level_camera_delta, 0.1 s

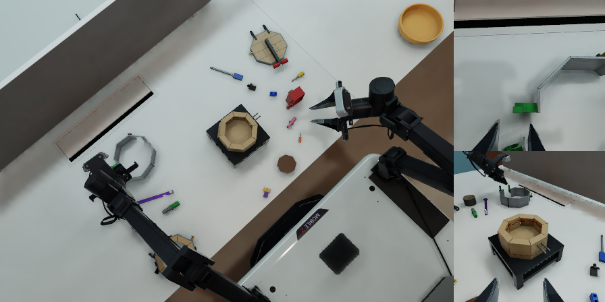R 232 979 322, -96 26 -5, -5 0 100, 38. L -389 1117 179, -38 76 52, 80 -1 60, 25. Camera 1200, -2 98 22, 100 2 0

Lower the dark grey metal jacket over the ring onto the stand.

R498495493500495502501 L496510507499499501499
